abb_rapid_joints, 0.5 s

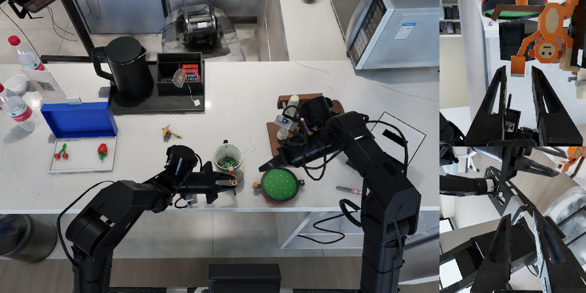R joints 19 123 -116 69 53 2, 321 -79 225, -16 80 -58, 34 -51 -79, 20. L joints -32 119 -53 -32 -41 -154, 329 2 108, 18 -87 -46, 98 19 2, 22. Camera 2 28 918, 48 1 -88, 1 -100 0
T_ROB_R: MoveAbsJ [19.0,122.5,-116.2,68.9,53.3,1.7], vmax, fine, tool0;
T_ROB_R: g_MoveTo 20.1;
T_ROB_L: MoveAbsJ [-31.9,118.6,-53.0,-31.9,-40.7,-154.1], vmax, fine, tool0;
T_ROB_L: g_MoveTo 21.6;

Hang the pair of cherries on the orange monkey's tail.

T_ROB_R: g_MoveTo 19.3;
T_ROB_L: MoveAbsJ [-29.1,114.4,-50.9,-28.8,-42.9,-151.5], vmax, fine, tool0;
T_ROB_L: g_MoveTo 21.7;
